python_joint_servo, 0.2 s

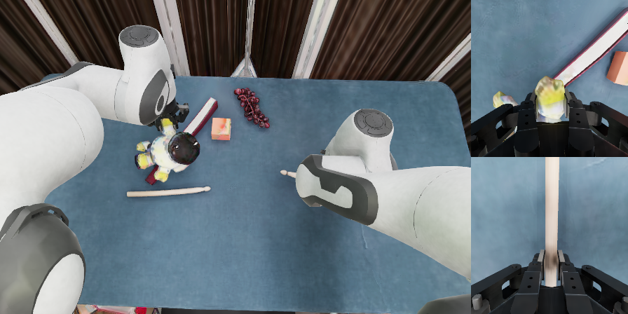R joints -4 19 5 -134 -4 153 59, 512 -247 63, -1 -1 -100, -98 18 1, 14. L joints -4 28 -1 -109 3 134 -66, 622 198 117, -3 3 -100, 24 -97 -4, 29. Camera 228 -9 879, 38 2 -92, 7 -100 1
right.servo_j([-0.076, 0.336, 0.082, -2.344, -0.065, 2.662, 1.023])
right.gripper.move(0.014)
left.servo_j([-0.074, 0.484, -0.018, -1.896, 0.053, 2.341, -1.154])
left.gripper.move(0.029)

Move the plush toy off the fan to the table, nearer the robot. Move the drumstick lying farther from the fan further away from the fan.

right.servo_j([-0.152, 0.305, 0.063, -2.371, -0.052, 2.672, 0.911])
right.gripper.move(0.000)
left.servo_j([-0.064, 0.373, 0.007, -2.076, 0.091, 2.397, -1.107])
left.gripper.move(0.000)
